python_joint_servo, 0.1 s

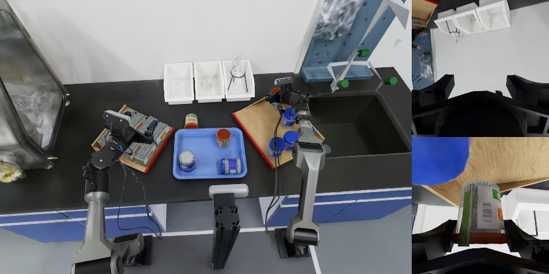R joints -9 143 -128 28 33 -36, 664 -348 121, 78 13 -61, -17 99 -1, 66. L joints 8 62 -58 -60 34 65, 342 234 373, 89 -37 -26, 39 92 4, 83. Camera -174 33 1032, 55 -2 -83, -5 -100 -1
right.servo_j([-0.163, 2.503, -2.239, 0.480, 0.574, -0.620])
right.gripper.move(0.066)
left.servo_j([0.135, 1.084, -1.017, -1.049, 0.601, 1.140])
left.gripper.move(0.083)

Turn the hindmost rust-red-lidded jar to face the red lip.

right.gripper.move(0.049)
left.servo_j([0.133, 1.146, -1.015, -1.059, 0.617, 1.153])
left.gripper.move(0.084)
